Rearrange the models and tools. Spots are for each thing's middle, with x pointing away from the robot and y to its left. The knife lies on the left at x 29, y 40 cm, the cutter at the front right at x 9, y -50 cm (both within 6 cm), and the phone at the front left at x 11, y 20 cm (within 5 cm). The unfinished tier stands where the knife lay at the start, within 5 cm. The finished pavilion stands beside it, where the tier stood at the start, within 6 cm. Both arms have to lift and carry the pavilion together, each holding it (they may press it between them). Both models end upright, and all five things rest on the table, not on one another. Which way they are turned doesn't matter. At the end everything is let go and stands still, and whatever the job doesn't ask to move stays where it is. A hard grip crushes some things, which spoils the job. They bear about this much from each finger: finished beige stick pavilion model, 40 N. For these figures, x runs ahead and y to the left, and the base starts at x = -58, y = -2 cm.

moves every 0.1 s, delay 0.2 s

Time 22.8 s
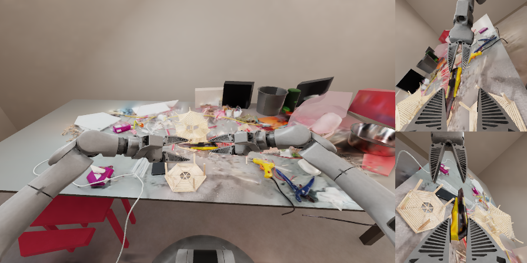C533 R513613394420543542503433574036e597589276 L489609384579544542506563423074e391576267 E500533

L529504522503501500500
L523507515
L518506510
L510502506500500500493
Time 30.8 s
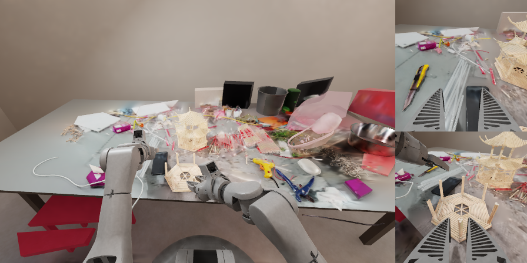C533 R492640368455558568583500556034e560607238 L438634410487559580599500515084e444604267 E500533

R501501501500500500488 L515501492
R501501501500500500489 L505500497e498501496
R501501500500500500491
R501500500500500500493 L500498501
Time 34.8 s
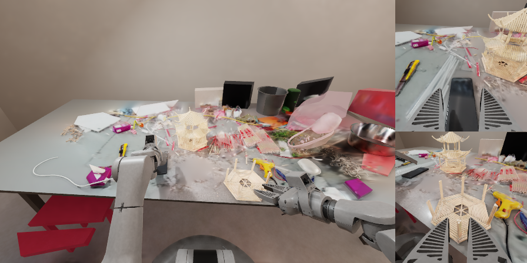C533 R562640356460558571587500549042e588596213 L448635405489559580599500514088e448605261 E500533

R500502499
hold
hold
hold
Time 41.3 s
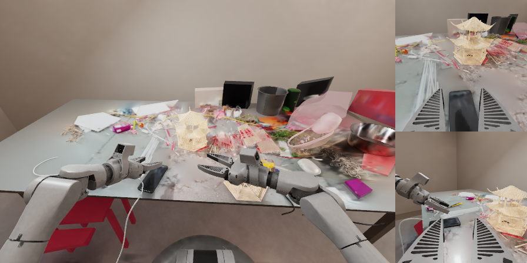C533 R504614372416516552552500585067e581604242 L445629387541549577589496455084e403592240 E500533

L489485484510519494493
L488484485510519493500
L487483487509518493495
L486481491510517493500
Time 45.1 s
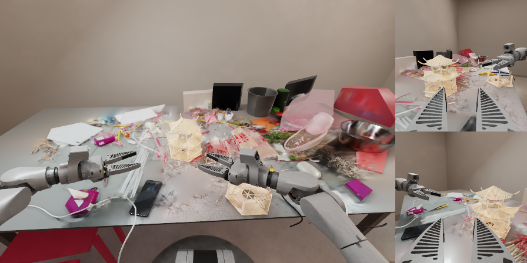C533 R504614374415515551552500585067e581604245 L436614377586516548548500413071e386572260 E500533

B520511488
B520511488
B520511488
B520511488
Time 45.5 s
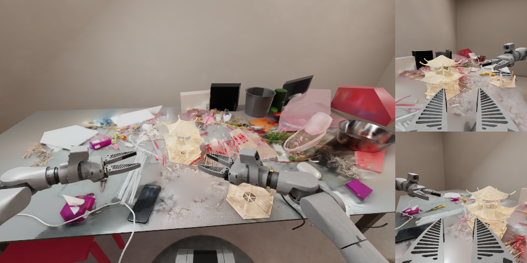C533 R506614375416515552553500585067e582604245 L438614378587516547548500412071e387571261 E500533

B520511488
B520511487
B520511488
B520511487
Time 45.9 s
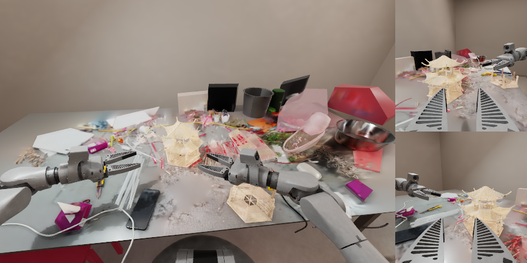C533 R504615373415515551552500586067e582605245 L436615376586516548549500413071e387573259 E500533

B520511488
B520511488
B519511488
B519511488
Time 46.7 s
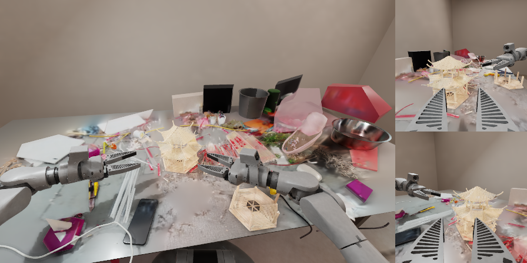C533 R506615374416515552552500585067e582605244 L438615377587516547548500412071e387572260 E500533

B520511488
B520511488
B520511488
B519511488
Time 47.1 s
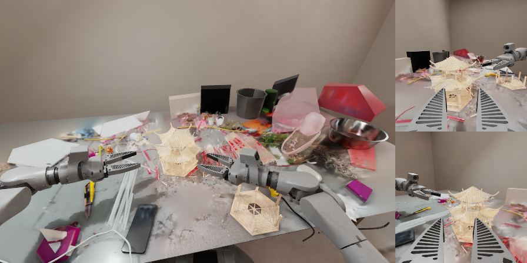C533 R504611373415515551552500586067e581601244 L435611376586516548549500413071e386569259 E500533

B519511488
B519511488
B519511488
B520511488
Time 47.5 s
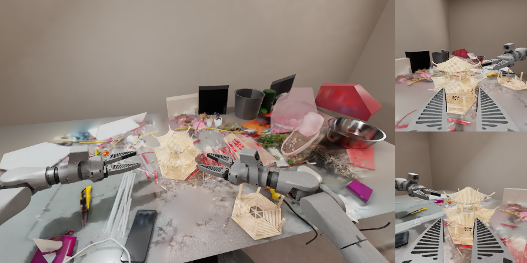C532 R503610373415515551552500586067e580600244 L434610376586516548548500413071e385568259 E500533

B520511488
B520512488
B520512488
B520512488
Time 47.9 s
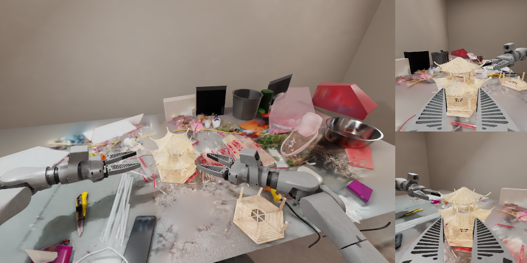C533 R505613373417515553554500584067e579603242 L436613377587516546546500411071e384571261 E500533

B515509491
B511507495
B506505497
hold
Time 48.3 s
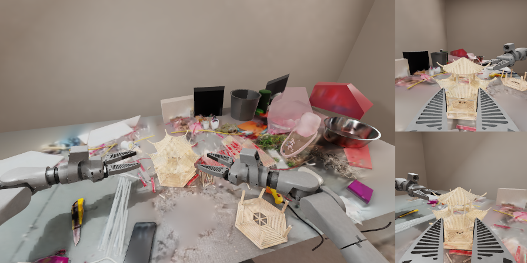C532 R508610378416515551552500585067e585600249 L440610381586516548548500412071e390568263 E500533

hold
hold
hold
R487502504 L512502505
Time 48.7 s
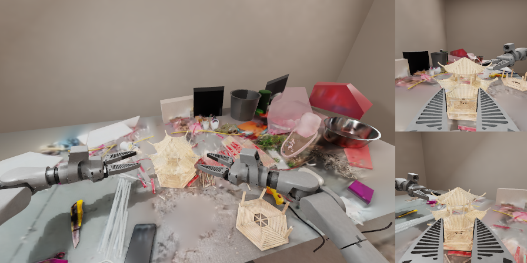C532 R508610378415515551552500586067e584601249 L440610380586516548549500413071e391569263 E500533

R475504508500501500500 L525504509500501500500
R466507513 L535506512500502499500
R463507516500502499500 L538504516e504501516
R463506520 L538503519e503499518
R465506521 L533500521
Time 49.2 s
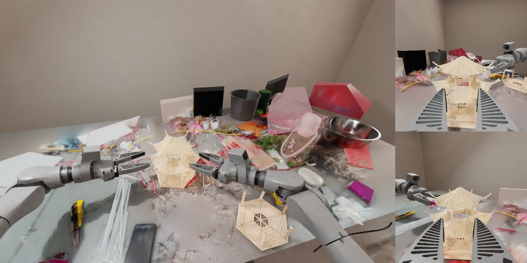C532 R496612382416516552553500585067e579602253 L453614384587515547547498412071e393570266 E500533

R474505518 L526498518
R481503514 L520499513
R485502511 L515499510
R486502509 L514500509e502498511
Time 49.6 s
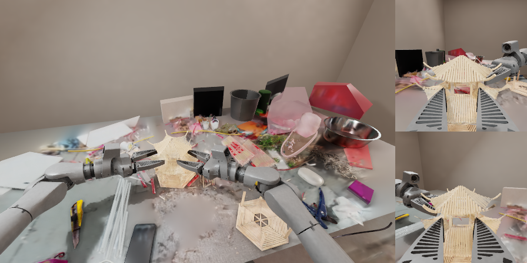C532 R485614389417516553554501584067e573602259 L463615390587515547547499412071e394571271 E500533

R492502505501500500495 L509499506501501500495e500497509
R497501502501500500495 L500496504502501501495
R499502500500500499495 L498496503501500501495
R499502500500500499495 L499499501500500500495
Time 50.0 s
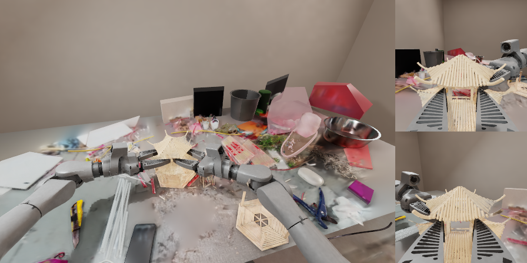C532 R482615391417515553554500584064e570602262 L467616392587515546547499412067e395571273 E500533

R499502499500499499495 L500500500500500500495
R499501499500500500495 L500500500500500500495
R500501499500500500495 L500499501501500500495
R500501499500500500495 L500499501501500500495
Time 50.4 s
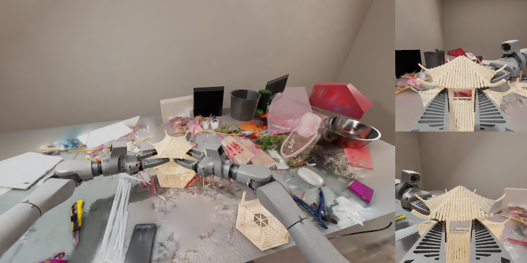C532 R481615391417515553553500584057e570602262 L467615392587515546547500412058e395571274 E500533

R500501499500500500495 L500499500500500500495
R500501499500500500508 L500500500500500500495
L500500500500500500495
R500490499 L500489500500500500508
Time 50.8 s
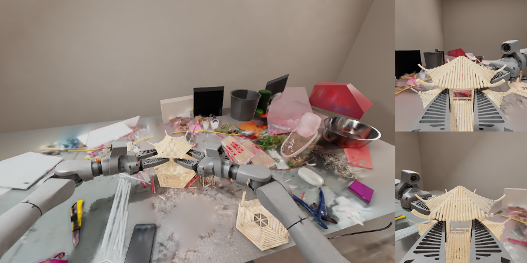C532 R481615391417515553554500584057e570602262 L467615392587515546547500412055e395571273 E500533

R500479499 L500478500
R500474500 L500473500
R499475500 L500474500
R500484500 L500483501
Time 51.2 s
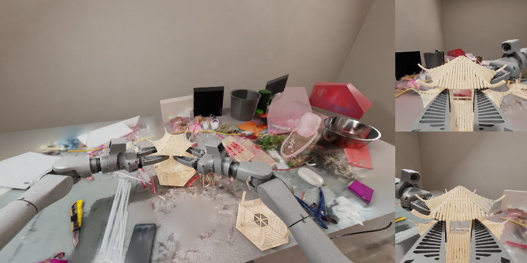C532 R481609391417516553554499584057e571602262 L467610392587516546546500411055e393569272 E500533

R500493500 L500492500
R500498500 L500497500
R500498500 L500496501
R500498500 L500496501
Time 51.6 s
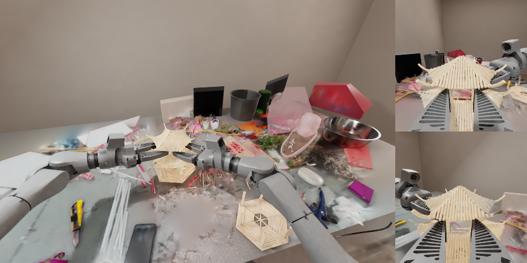C532 R481606391417516553554499584057e571602263 L467606392587516546547500412055e392567271 E500533

R500498500 L500496501
L501497500
L501498500
hold
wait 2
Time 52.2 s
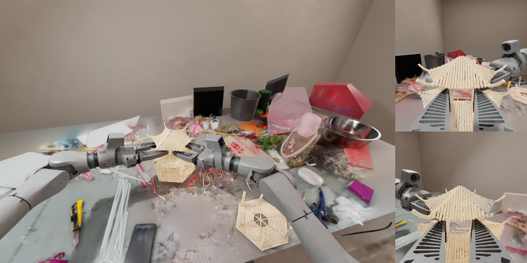C532 R481605391417515553554500584057e572602262 L467606392587515546547500412055e391567270 E500533

R504492488 L504492489
R508485477 L508484478
R511491464 L512491465
R513499457 L514501457
R515504454 L516507453
R515505453 L516508452
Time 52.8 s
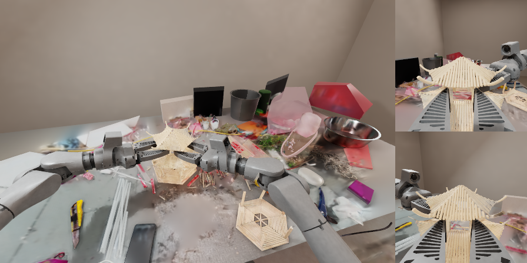C532 R485599380417515553554499584057e576602253 L471599381587514546547501412055e388563260 E500533

R515505453 L516508452
R515504453 L516508452
R515504453 L516508453
R515504453 L516507453e504497459
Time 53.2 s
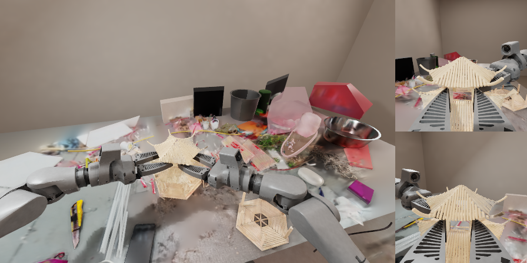C532 R491600362417515553554499584057e581600235 L477599364587515546547501412055e385559245 E500533

R514503453 L516507453e506497458
R514503453 L516507453
R514502453 L516505452
R514501453 L516504452
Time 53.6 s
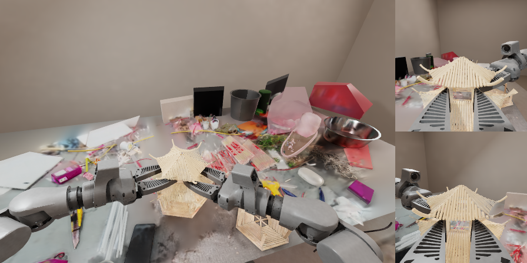C532 R497600345417515553554499584057e585593216 L483600346587515546547501412055e386556230 E500533

R514505455 L515508454
R513508457e497469457 L514511457
R508517470e493480472 L510520470
R505525483 L506528482
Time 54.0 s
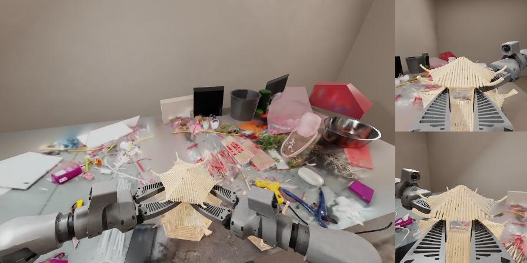C532 R503602328417515553554500584057e587583200 L488601329587515546547501412055e389554218 E500533

R501526492 L502529492
R500523498 L501526497e508517501
R499516500 L500519499e507514500
R499510501 L500513500
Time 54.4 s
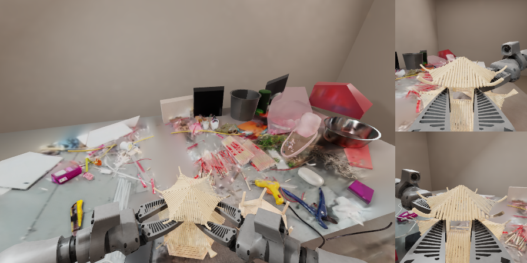C532 R504612323417516553554501584057e585580195 L490612325587515546547499412055e391557215 E500533

R499504500501500500514 L500507500501500501514
R499502500500500499511 L500505499500500501514
R499501501501500499506 L500503498500500501509
L500503498
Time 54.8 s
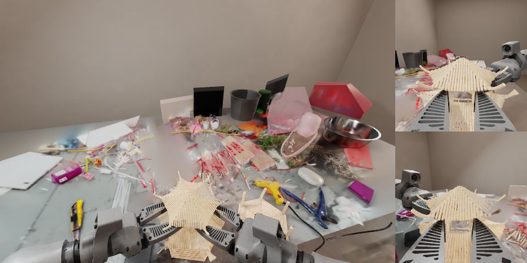C532 R504615323416515553553501584064e584581196 L490614325587515547547500412063e393560215 E500533

L500503498
L500504498
L500503499
L500502499
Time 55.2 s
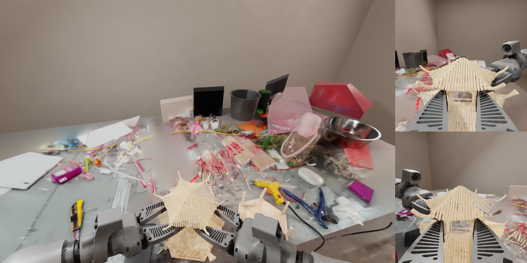C532 R504615323416516553553500585067e584581196 L490615325587515547547501412068e393560215 E500533

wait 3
R510498494 L490499494
R520496488 L480497488
R532495480 L469494482
R537494475 L463493478
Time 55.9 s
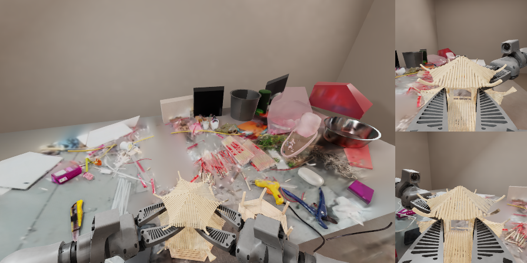C532 R507614322417515553554499584067e585578194 L486614323587516546547501412068e392557213 E500533

R542494470 L457493475
R545494468 L454493472
R537495473 L462495476
R529497479 L471497482
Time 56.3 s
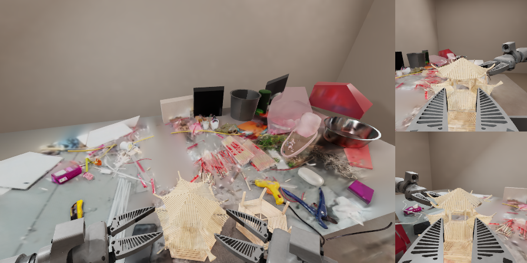C532 R524611312417515553553498585067e588570188 L469611314587515546547501412068e392550208 E500533

R516498488 L485497491
R506500495 L495499497e497495502
R502499499 L499498500e497497504
R502499500
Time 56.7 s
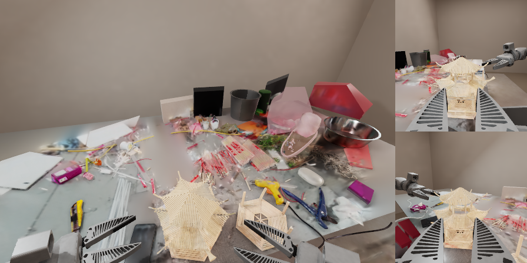C532 R530610306416516553553499585067e590565184 L461610310587516547547501412068e392546205 E500533

R502499500
R502499500 L499498501
R502499500
hold
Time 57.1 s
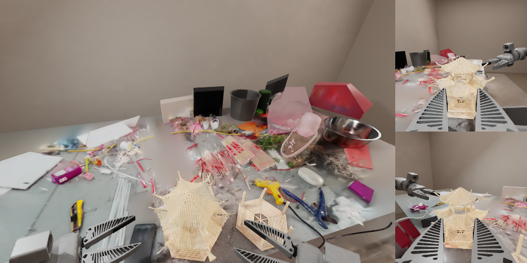C532 R531610306417516553553499585067e590565184 L461610309587516546547500412068e392545206 E500533

hold
hold
hold
hold
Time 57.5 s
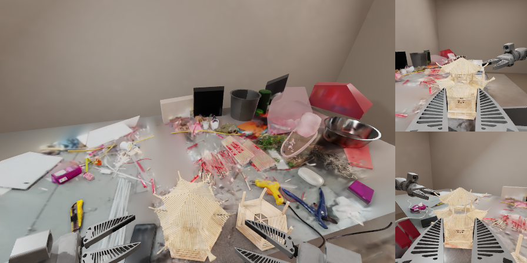C532 R531610306417516553553499585067e590565184 L461610310587515547547501412068e392545206 E500533

hold
hold
hold
hold
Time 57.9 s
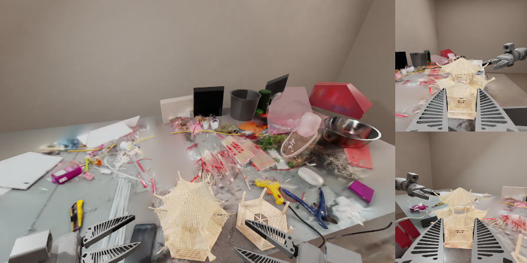C532 R531610306417516553553499585067e590565184 L461610310587515547547501412068e392545206 E500533

hold
hold
hold
hold
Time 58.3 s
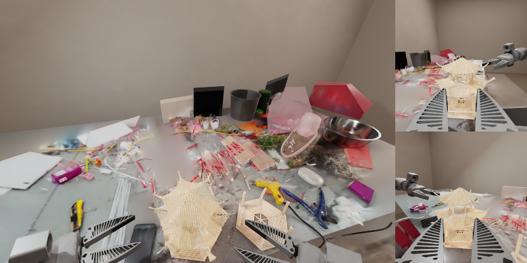C532 R531610306417516553553499584067e590565184 L461610310587515547547501412068e392545206 E500533

done
